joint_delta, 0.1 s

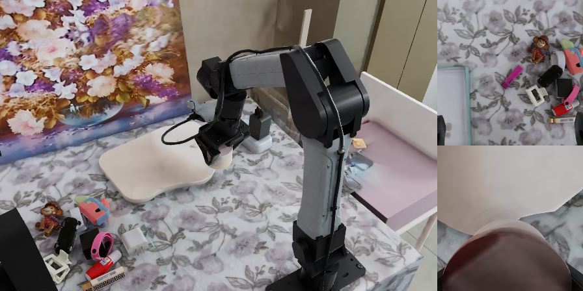R joints 2 98 70 -51 -3 -11, 347 -209 85, 20 6 -98, 23 -97 -2, 67. L joints 12 78 99 -83 5 11, 283 272 310, 47 0 -88, -1 -100 -1, 98. Camera -283 143 706, 67 -38 -64, -49 -87 0

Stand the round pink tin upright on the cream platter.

R544535561500516543460
